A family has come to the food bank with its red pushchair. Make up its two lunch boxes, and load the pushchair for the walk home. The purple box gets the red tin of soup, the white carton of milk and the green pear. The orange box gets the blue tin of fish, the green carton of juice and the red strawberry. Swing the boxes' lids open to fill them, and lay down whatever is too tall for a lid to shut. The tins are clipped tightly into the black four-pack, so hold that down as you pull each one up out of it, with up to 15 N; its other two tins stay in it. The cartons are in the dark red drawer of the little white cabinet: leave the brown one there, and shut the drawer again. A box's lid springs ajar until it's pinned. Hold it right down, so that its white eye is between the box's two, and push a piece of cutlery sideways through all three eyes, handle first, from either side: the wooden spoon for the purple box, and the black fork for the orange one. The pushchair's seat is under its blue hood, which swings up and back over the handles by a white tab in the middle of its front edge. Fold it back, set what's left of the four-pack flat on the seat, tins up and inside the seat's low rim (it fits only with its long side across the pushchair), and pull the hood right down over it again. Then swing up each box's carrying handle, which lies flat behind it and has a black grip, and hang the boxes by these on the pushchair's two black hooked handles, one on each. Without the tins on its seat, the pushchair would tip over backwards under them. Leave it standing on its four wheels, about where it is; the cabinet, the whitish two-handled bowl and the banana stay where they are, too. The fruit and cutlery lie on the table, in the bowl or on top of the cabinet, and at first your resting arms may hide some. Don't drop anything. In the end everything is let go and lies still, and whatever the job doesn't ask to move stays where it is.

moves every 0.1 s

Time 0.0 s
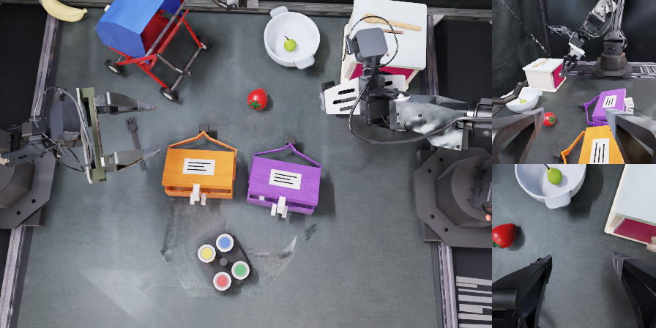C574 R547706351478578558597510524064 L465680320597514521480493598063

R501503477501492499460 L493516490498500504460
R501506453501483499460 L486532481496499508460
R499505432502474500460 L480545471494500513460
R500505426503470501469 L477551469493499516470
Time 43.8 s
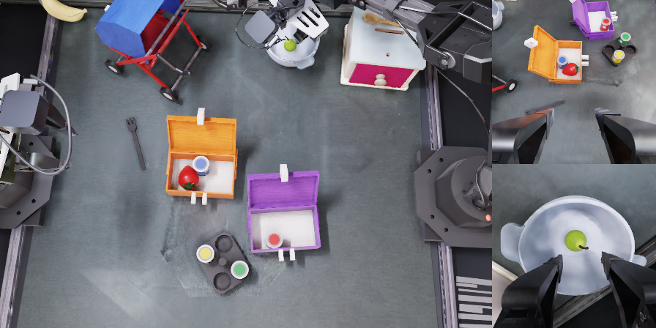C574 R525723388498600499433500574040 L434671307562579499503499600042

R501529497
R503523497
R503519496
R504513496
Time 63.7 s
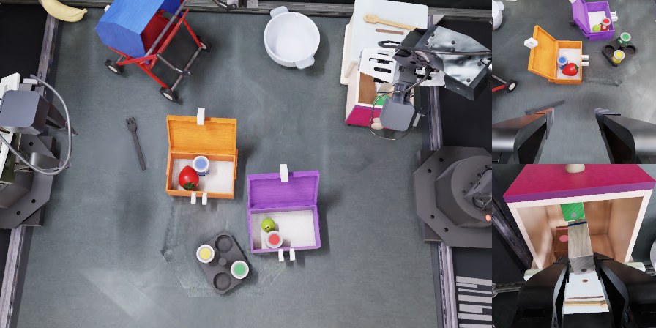C574 R571707356505597523402501519023 L434671307562579499503499600042

R493457488498508504490
R487442478496515508490
R483437469495520512490
R479439462493525515490
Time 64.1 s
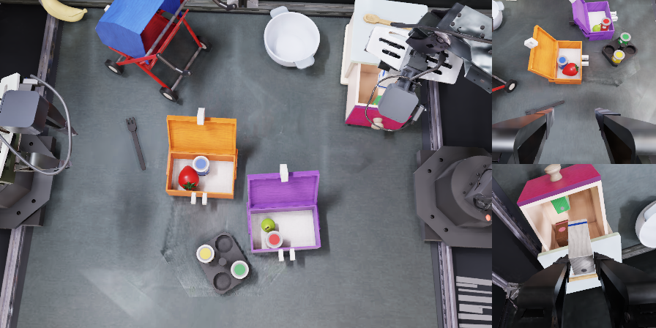C574 R567687349499598518409491541023 L434671307562579499503499600042

R477441459492528517490
R473459454492528517490
R470475449492527517490
R470489448493525516490
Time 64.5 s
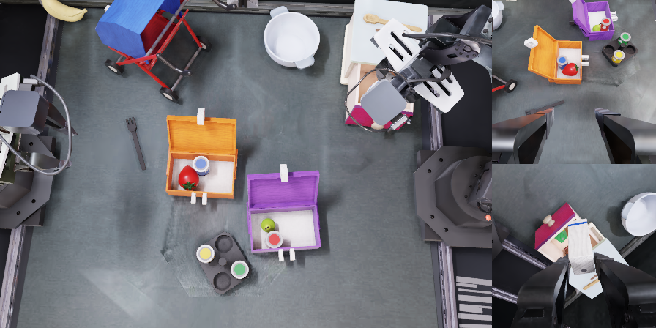C574 R558673334484598514434479572023 L434671307562579499503499600042

R470496450493524516490
R472500454494523515490
R475503456494522514490
R476504458494521513490
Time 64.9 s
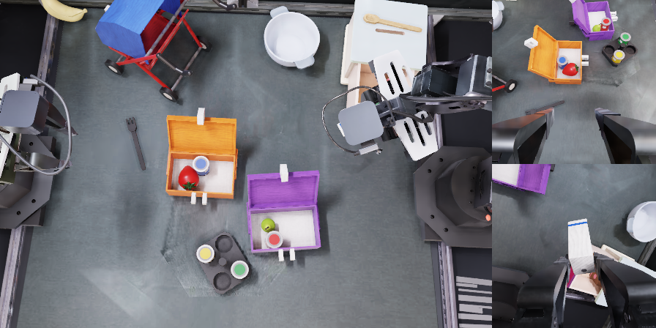C574 R547671318469594515466475591023 L434671307562579499503499600042

R477504459495520513490
R477504460495520512490
R477506461496519512490
R478514463496519511490
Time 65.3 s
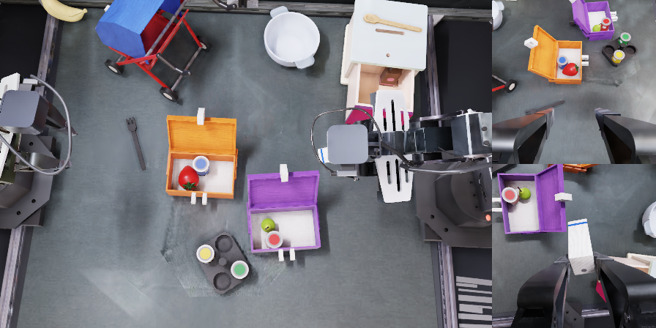C574 R539671304458589518498479598023 L434671307562579499503499600042

R478519464496518511490
R481530469497518511490
R484538473497518511490
R486544477497517510490
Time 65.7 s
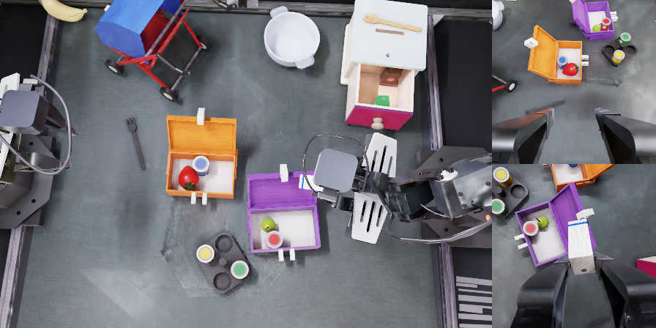C574 R532680294451584525527488595023 L434671307562579499503499600042

R488547479498517510490
R488548480498516510490
R489549480499514509490
R490553482500513508490
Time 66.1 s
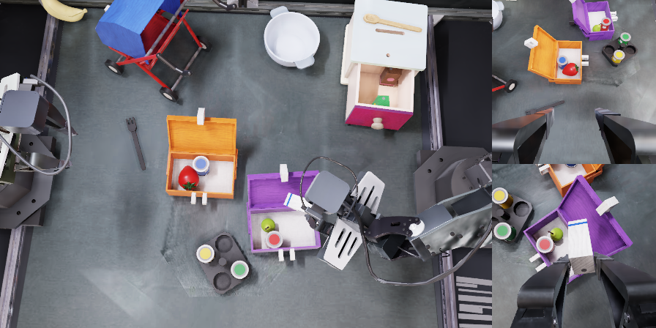C574 R528696287448579533551498586023 L434671307562579499503499600042

R491556483500512508490
R495557488501507505490
R498556492502501502490
R501547497503498500490
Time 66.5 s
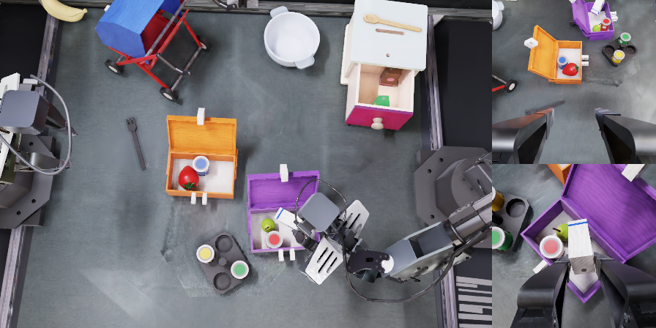C574 R525714284447576538561503579023 L434671307562579499503499600042

R503536499503497499490
R503526500503497499490
R504521500502497499490
R504513501502497499490
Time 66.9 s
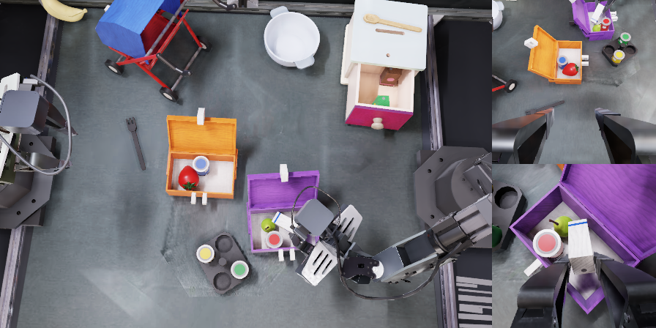C574 R524722283446575538560503580023 L434671307562579499503499600042

R505508501502498498490
R505506501502499499490
R505505502
R504504502502498499514
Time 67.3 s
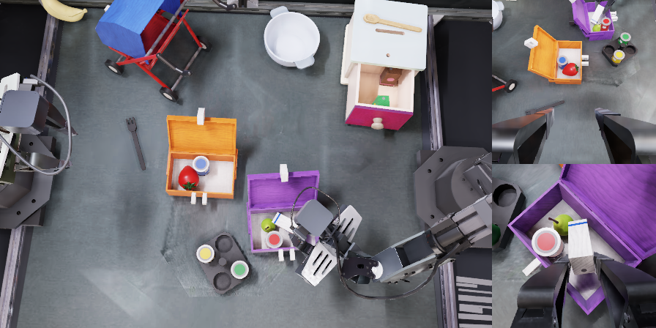C574 R524723283446575538560503580024 L434671307562579499503499600042

R505504502503498499506
R504503501
R503503500
hold
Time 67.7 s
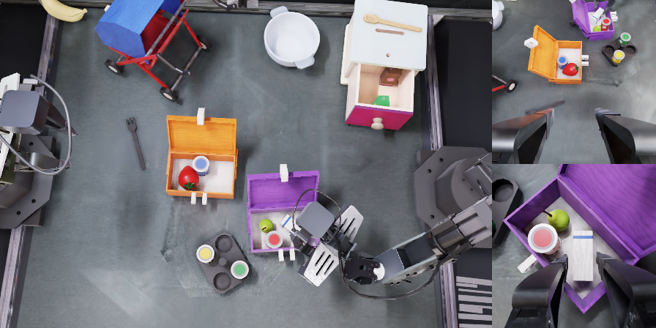C574 R525724283446575538559501581029 L434671307562579499503499600042

hold
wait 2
R501479500
R501456501
R505440510495504499500
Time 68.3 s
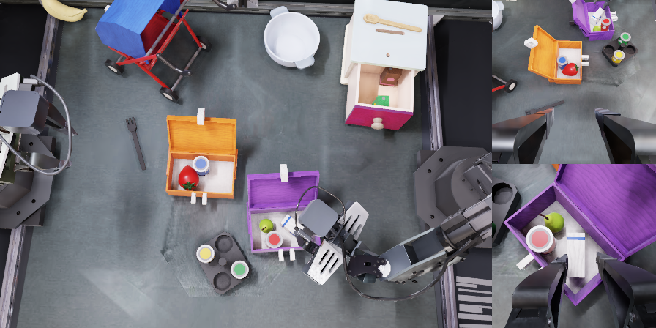C574 R527717284448576540558497581029 L434671307562579499503499600042

R508435517491508499500
R517446534485515497500
R523458545481519495500
R528472553478523492500
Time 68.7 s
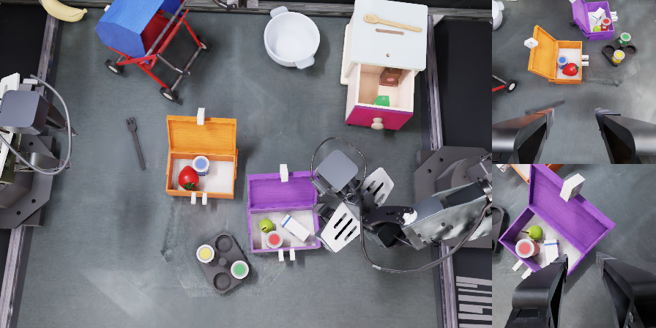C574 R535701296460585534570505571029 L434671307562579499503499600042

R530481555476525492500
R531488555475526491507
R531492554474527491507
R530494554474527491500
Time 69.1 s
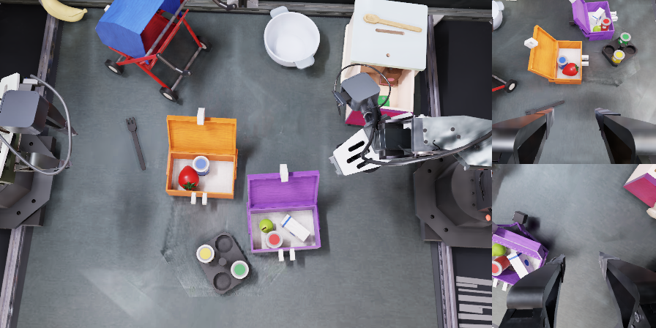C574 R550699316482597517590509543035 L434671307562579499503499600042

R528492554475527492500
R528495555476526492500
R528498556477525492500
R527503557480522493500
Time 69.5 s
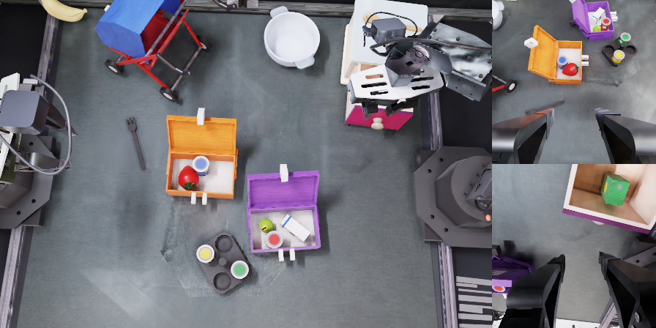C574 R563699335496599491599505511035 L434671307562579499503499600042

R526508556483520494500
R520515545488514496500
R514519536492510498500
R505518520497505501500
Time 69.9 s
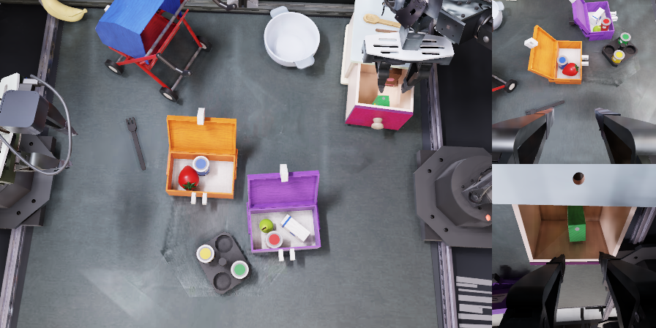C574 R572706348500597475600498494035 L434671307562579499503499600042

R499516510500502502500
R496509505
R497505502
R497501501
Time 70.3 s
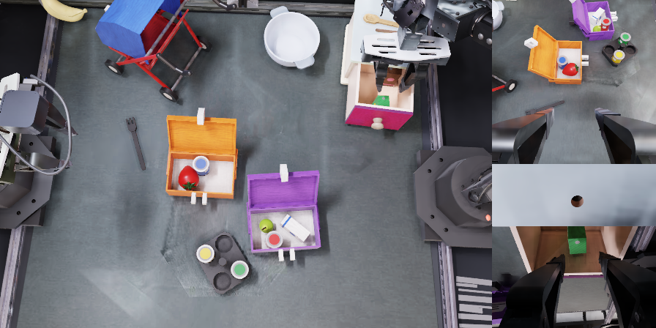C574 R572709350500597476600499494035 L434671307562579499503499600042

R497500501
R498500502
R497500502
R497499502
hold
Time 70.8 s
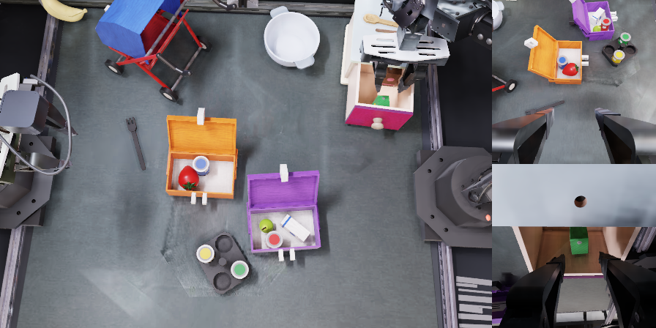C574 R572709350499597476600500494035 L434671307562579499503499600042

R499499502
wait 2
R500499502
hold
R500511495
R500524490500498500500
R501529488
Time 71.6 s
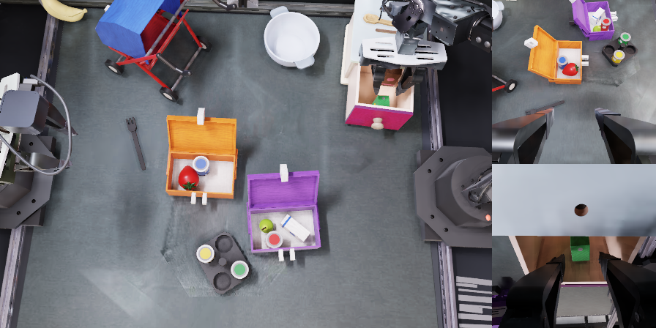C574 R572713349498597477600501493035 L434671307562579499503499600042

R500526488
R500520490
R500516491
R501510492
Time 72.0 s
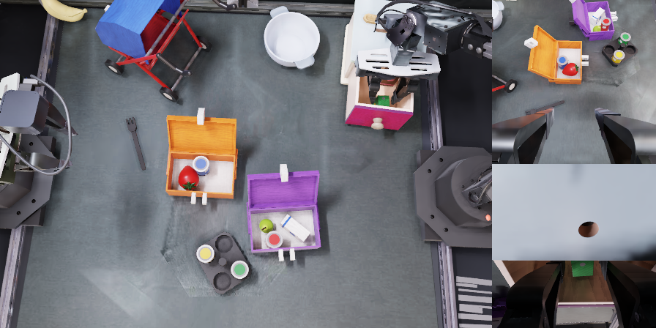C574 R571719348498597477600501494035 L434671307562579499503499600042

R501506493
R501504494
R500503494
R501502495499499500464
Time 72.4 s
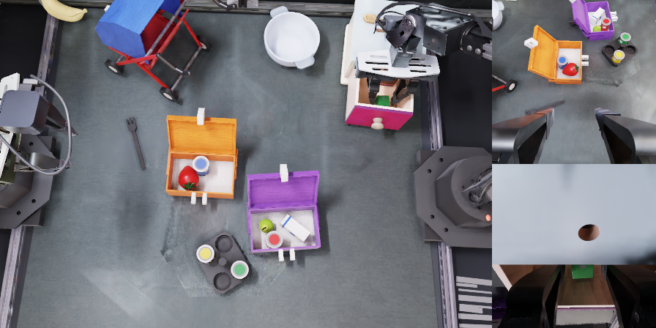C574 R571720347498597477600501494029 L434671307562579499503499600042

R501502495499499500464
R501502496499499499478
R501502497500499499478
R501501498500500500478
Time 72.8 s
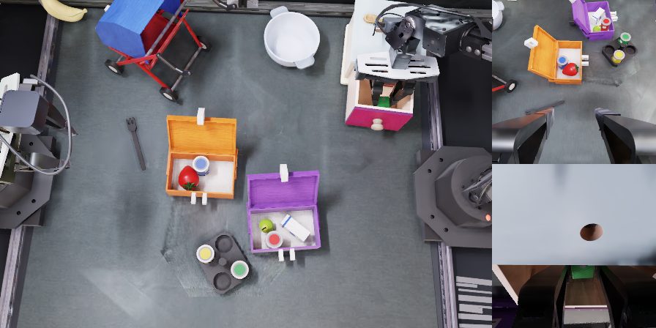C574 R571720347498597476600501495022 L434671307562579499503499600042

R501494501
R500486506
R500476509
R499468513
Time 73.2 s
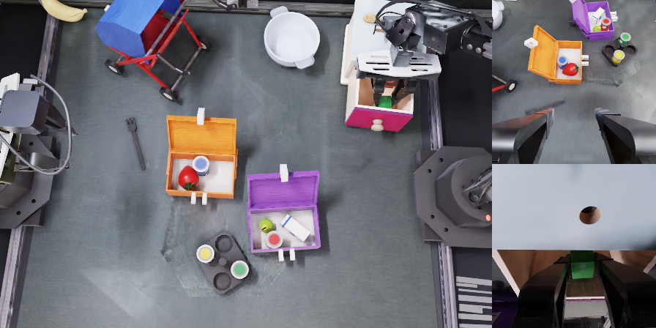C574 R572717346499597474600499496022 L434671307562579499503499600042

R498467514
R499470513503501501490
R499480510
R499487509502501501490
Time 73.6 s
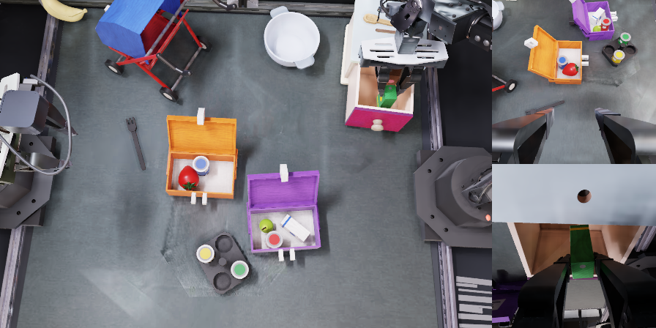C574 R572710348500596474600499497022 L434671307562579499503499600042

R499492508502502502490
R499493507503502502490
R498493507503502502490
R499493506503501501490
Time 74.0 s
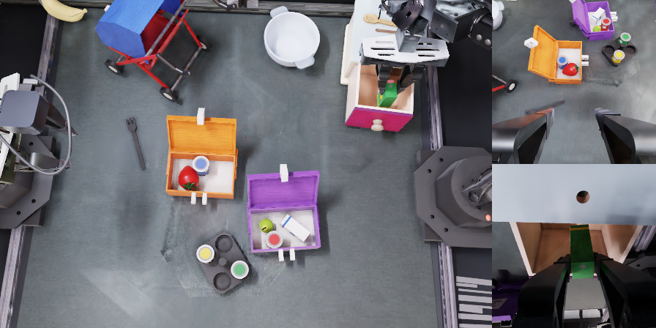C574 R572709349499597475600500496022 L434671307562579499503499600042

R499495505
R499497503
R499498502
hold
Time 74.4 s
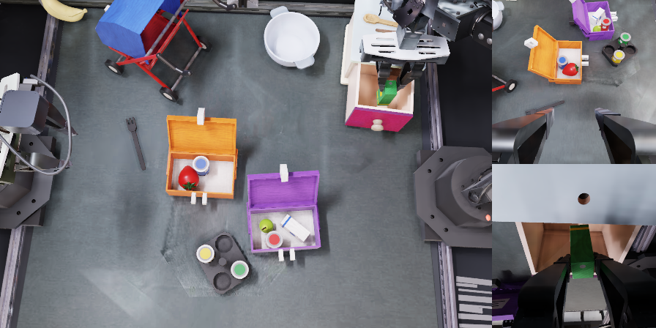C574 R571708350499597476600500496022 L434671307562579499503499600042

hold
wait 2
R500478500502500500490
R500455500503500500490
R495438497507500500490
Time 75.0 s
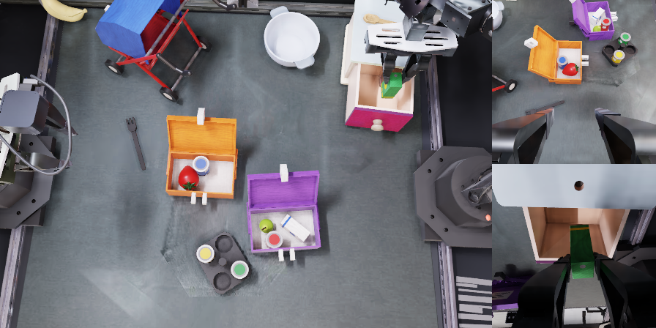C574 R572698351498598479600500494022 L434671307562579499503499600042

R491433495510499500490
R469451483513498500490
R451471473515498500490
R438488466516497500490
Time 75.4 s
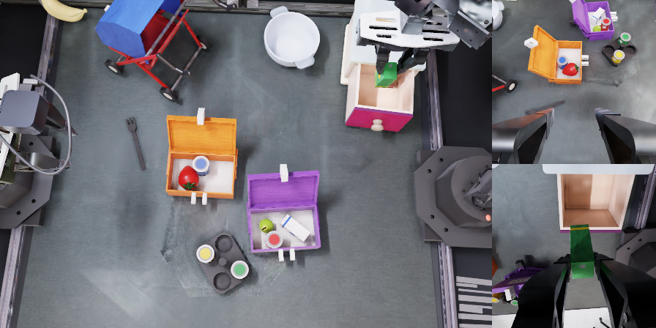C574 R560682345499600495600500492022 L434671307562579499503499600042

R434496465518497501490
R434500467519497500490
R434503467519497499490
R434503467520497499490
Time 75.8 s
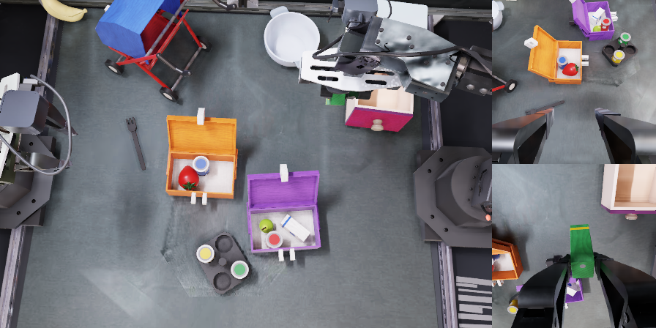C574 R537681334500598518600502492022 L434671307562579499503499600042

R434503466520497498490
R434502466521497498490
R435502466521498498490
R436502466521498498490
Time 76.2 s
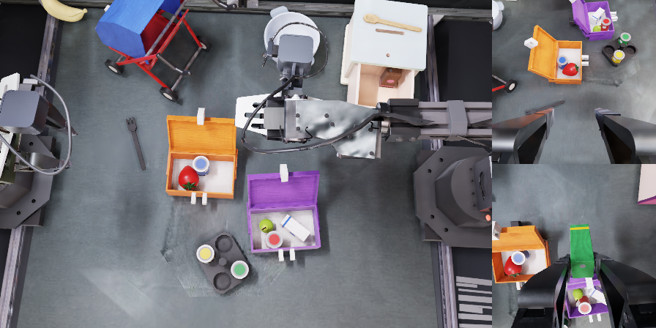C574 R513681323501591541600502493022 L434671307562579499503499600042

R435501466520499498490
R437506466520499499490
R439511466519499499490
R457533475518499499490
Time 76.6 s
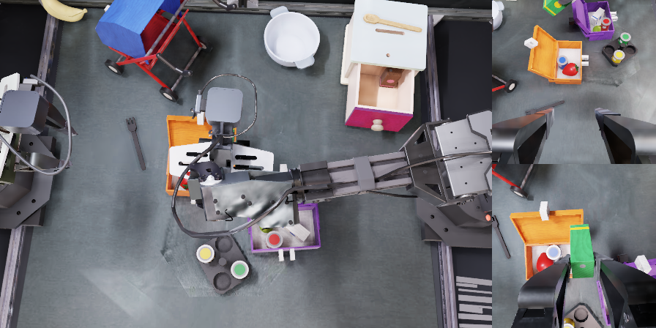C574 R491684312503580560600501494022 L434671307562579499503499600042

R475553485517500499490
R489565494515499500490
R496570499514499499490
R500566499509498498490
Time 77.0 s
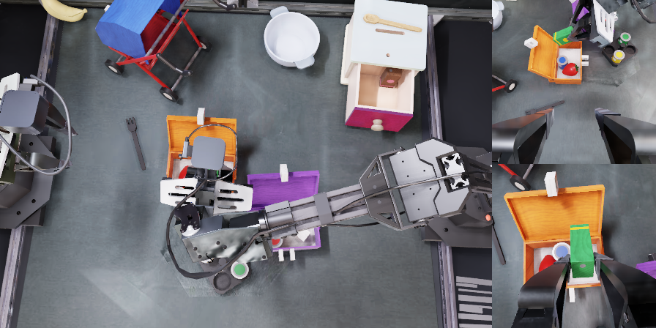C574 R486706311504570572600503492022 L434671307562579499503499600042

R502558499506498497490
R502543498503497498490
R502532498502498498490
R502523498502498498490
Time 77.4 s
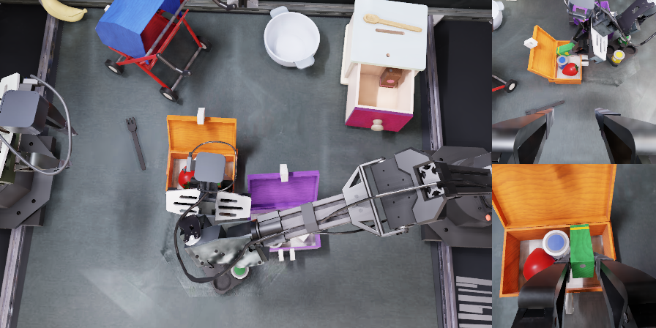C574 R486721310504568573600502493022 L434671307562579499503499600042

R503518498502498498490
R504511499502498498490
R504506499502498498490
R504504499502499498490
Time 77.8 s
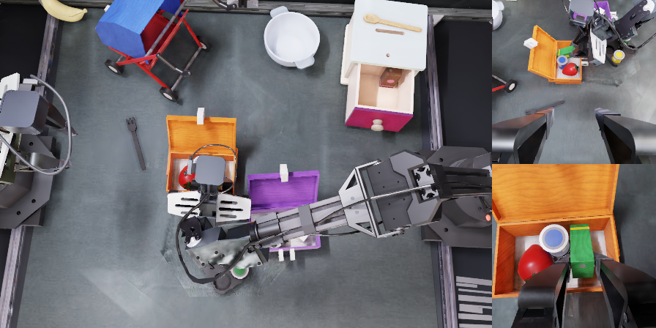C574 R486724310503568573600502493022 L434671307562579499503499600042

R504504499
R503503500502499499514
R503501499502499499507
R502501498
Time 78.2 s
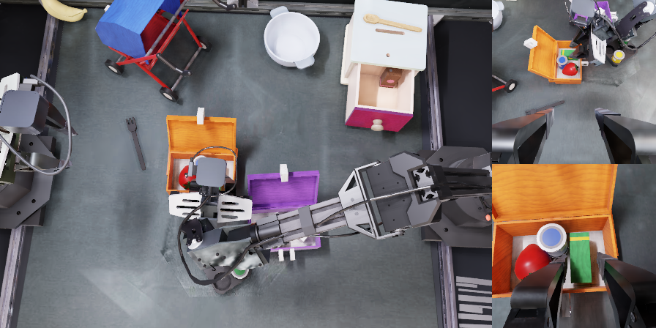C574 R486724310504567574600501494030 L434671307562579499503499600042

hold
hold
hold
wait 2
R501478500
